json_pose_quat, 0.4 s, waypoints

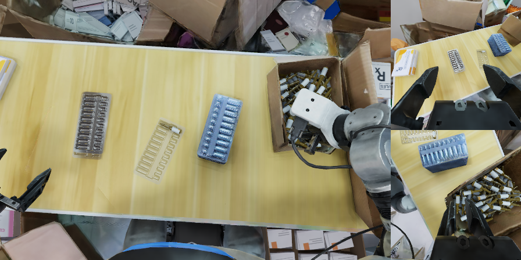R 259 -196 130, 16 39 -91, 89 -45 -3, 14. L 166 281 207, 75 -32 -58, -37 -93 4, 81. Camera 113 -3 753, 22 1 -98, 4 -100 0
{"right": {"position": [0.259, -0.196, 0.130], "rotation": [0.128, -0.834, -0.508, -0.175], "gripper": 0.014}, "left": {"position": [0.166, 0.281, 0.207], "rotation": [0.103, 0.875, -0.158, 0.445], "gripper": 0.081}}

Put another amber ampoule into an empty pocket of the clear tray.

{"right": {"position": [0.261, -0.222, 0.112], "rotation": [0.120, -0.841, -0.495, -0.184], "gripper": 0.015}, "left": {"rotation": [0.104, 0.875, -0.158, 0.445], "gripper": 0.082}}
